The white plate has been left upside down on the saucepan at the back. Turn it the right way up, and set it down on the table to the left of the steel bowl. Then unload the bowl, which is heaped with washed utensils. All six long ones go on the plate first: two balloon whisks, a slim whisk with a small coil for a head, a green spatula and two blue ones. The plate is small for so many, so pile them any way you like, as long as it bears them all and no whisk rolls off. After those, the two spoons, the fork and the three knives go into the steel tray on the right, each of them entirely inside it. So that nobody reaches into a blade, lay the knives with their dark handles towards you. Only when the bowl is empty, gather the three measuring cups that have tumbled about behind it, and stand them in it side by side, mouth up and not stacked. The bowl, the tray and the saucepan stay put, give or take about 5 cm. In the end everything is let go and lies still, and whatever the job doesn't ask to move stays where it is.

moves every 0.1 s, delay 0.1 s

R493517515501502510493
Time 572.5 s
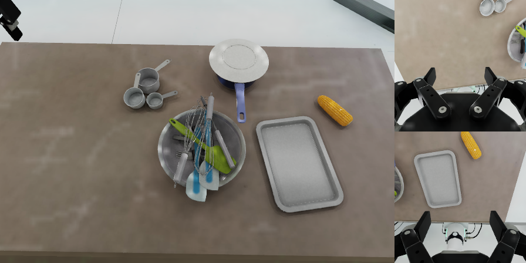C563 R611599337500600496600500500088e602557225 L404595346502600496599498484087e397560235

R485533530502504519493
R480548544504506527487
R481556551504506531494
R482558552504506532487
R481556551505506532493
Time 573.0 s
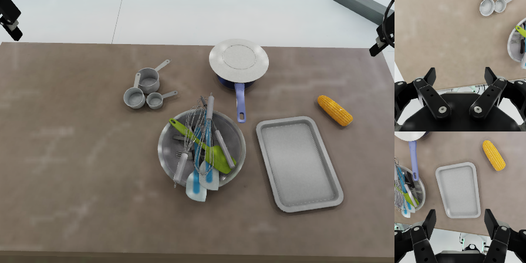C563 R603615350470595501595530494074e603559232 L404595346502600496599498484087e397560235

R480553551505506532487
R479551551506506532493
R479550551506506532487
R480550552506506532493
R481550553506506532487
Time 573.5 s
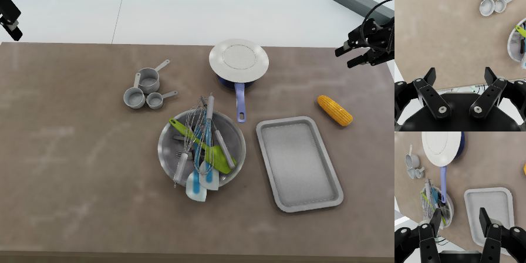C563 R595636368435575511574566490054e607566248 L404595346502600496599498484087e397560235

R481550554506507532493
R480549556506507531487
R480548559507507531493
R479545556507506530488
R478543553507506530494
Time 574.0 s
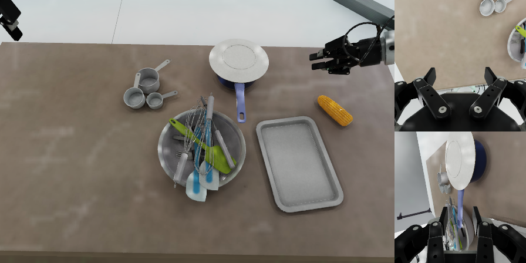C563 R587657385413543522542590489041e612580265 L404595346502600496599498484087e397560235

R477537542506503524495
R477531533506501519500
R476525526506500515500
R474521522506500513500
R473520519506501513500
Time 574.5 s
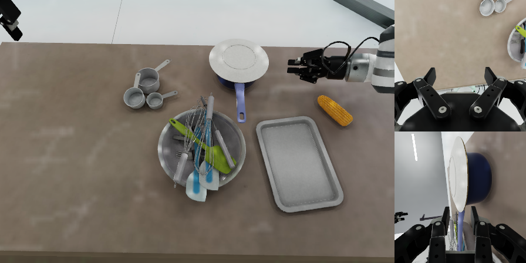C563 R577673395406522526521597492035e616597278 L404595346502600496599498484087e397560235

R473522518506501513500
R483515515505501510500
R492507513504501507500
R499497511504501504500
R502491510504501504500
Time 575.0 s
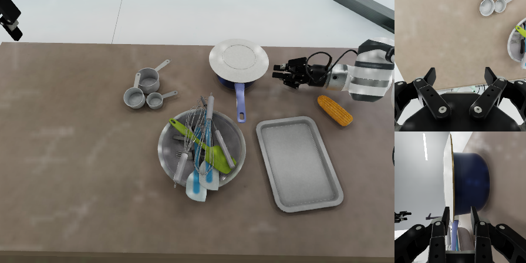C563 R570682398404514526513599494035e616605282 L404595346502600496599498484087e397560235

R502489508503501503500
R502491507503501503500
R502494505502501503500
R501498503502501502500
hold
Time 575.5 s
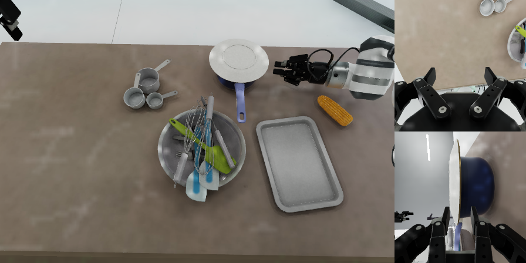C563 R571679400404512527511599496035e617606283 L404595346502600496599498484087e397560235

hold
hold
hold
hold
hold
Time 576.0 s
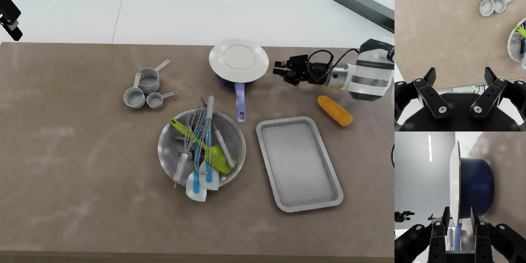C563 R570679400404510527510599497035e617606283 L404595346502600496599498484087e397560235

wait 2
R492498503
R483496507
R479496508
R478500509
R479504510
R479506509
R485506508498501498500
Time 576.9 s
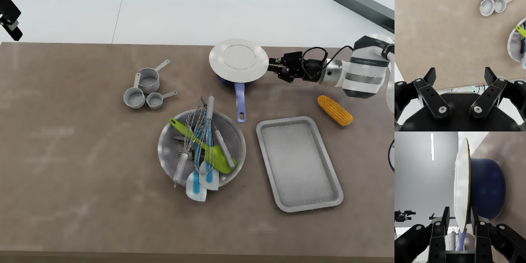C563 R564677402404509527509600499035e615607283 L404595346502600496599498484087e397560235

R491506507497501498500
R495505506497501498500
R498504505497501498500
R498504505498501498465
R498504504498501498465
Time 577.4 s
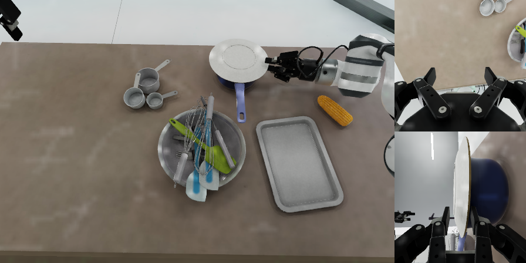C563 R562677402404509527509600499034e614608284 L404595346502600496599498484087e397560235

R497504503498501498467
R497503502498501499482
R498502501499500499490
R501502501500500499490
R502503501500500499490
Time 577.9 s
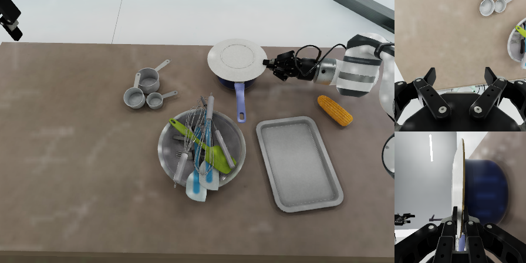C563 R561678403404510527509600497011e614608284 L404595346502600496599498484087e397560235

R502503501
R502503501
R502503500
R502503500
R501492500
R501481500
R500471500
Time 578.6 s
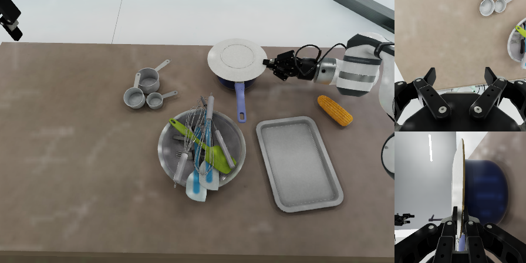C563 R561677404404510527510599497011e613607284 L404595346502600496599498484087e397560235

R500461499
R498451498
R496445496
R495440495500500500492
R494436493500500500493
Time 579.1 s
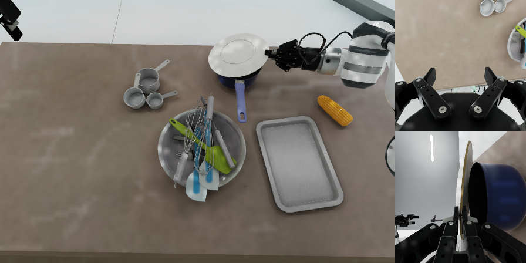C563 R560664406404510527510599497006e612603282 L404595346502600496599498484087e397560235

R494434491500500500494
R493433490499500500495
R492433474496498489495
R490433459493497478495
R488433446492496469495
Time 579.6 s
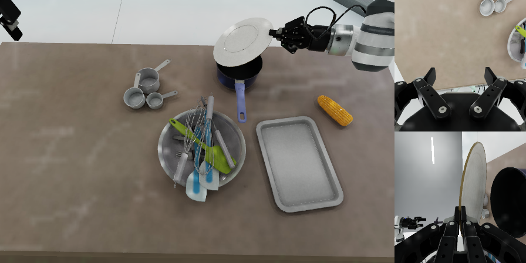C563 R559645407406519527518598495005e609592275 L404595346502600496599498484087e397560235

R488430438491497465495
R486435433492496465495
R487443431492496466495
R486456431496489468495
R485465432498483470495
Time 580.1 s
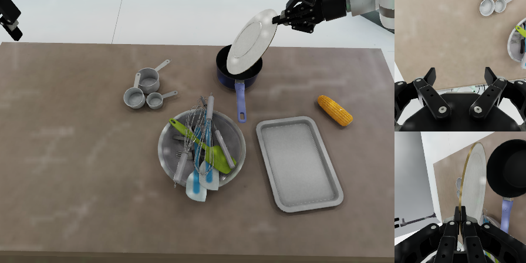C563 R553622390423561518560579489005e600574260 L404595346502600496599498484087e397560235

R483472432499477472495
R483474434499475473495
R482474437500475472495
R481473439501475472495
R476475441502474473495
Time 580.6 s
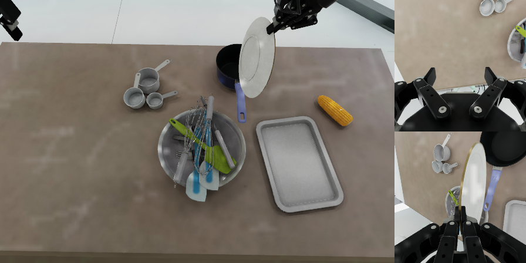C563 R544613369447585498584552511005e594569253 L404595346502600496599498484087e397560235

R474476443503473474495
R470480447506471478495
R467484450509468482495
R464489454510466485495
R464492454511465486495
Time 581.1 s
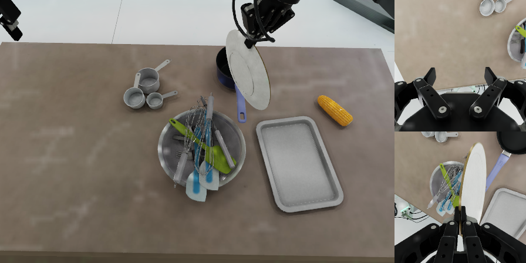C563 R526608352473596491584528546005e586568250 L404595346502600496599498484087e397560235

R464492454511464486495
R464492455512464486495
R464491456512464486495
R464491457513464485495
R464494461513464486495
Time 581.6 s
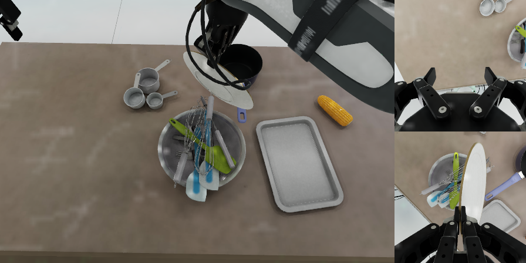C563 R505608338490599496558509581005e579568246 L404595346502600496599498484087e397560235

R464497464513464486495
R459504468516467490495
R453512471518470493495
R449522473519472496495
R451528472520472496495
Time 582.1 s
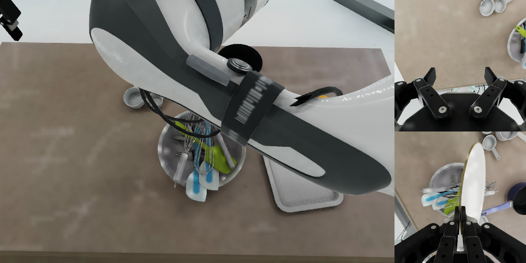C563 R482612327496599512523489597005e572568241 L404595346502600496599498484087e397560235

R454529471521473496495
R456528471521473496495
R456526471522473496495
R455525471522473497495
R455528473523472497495
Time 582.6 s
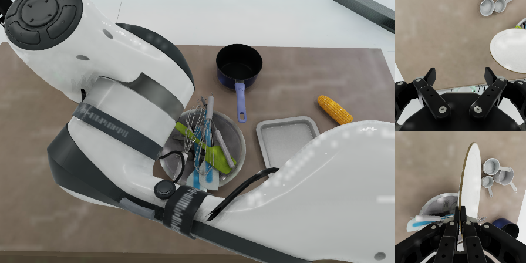C563 R457626318489594532493467594005e568568237 L404595346502600496599498484087e397560235

R454533475523471497495
R460544479525475500495
R466552481526479503495
R477561484527485507495
R487565485527487509495
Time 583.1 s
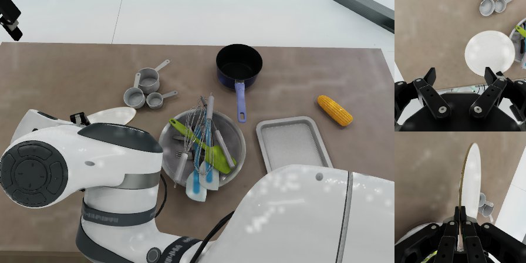C563 R437645311475580554472441575005e563570237 L404595346502600496599498484087e397560235

R494565486526489510495
R500543488518491507495
R499539489517492507495
R499517493514493505495
R495525493518493507495
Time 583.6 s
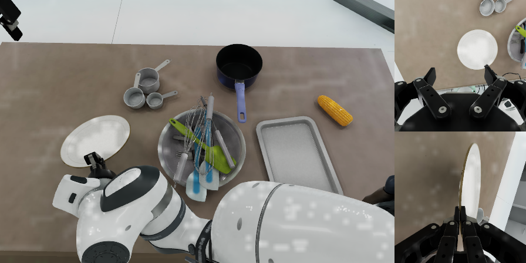C563 R434670308462562569473422556005e556575238 L404595346502600496599498484087e397560235

R492538492521492509495
R495529494517494507495
R497515495511496504495
R498494498508497502495
R497477502507497502495
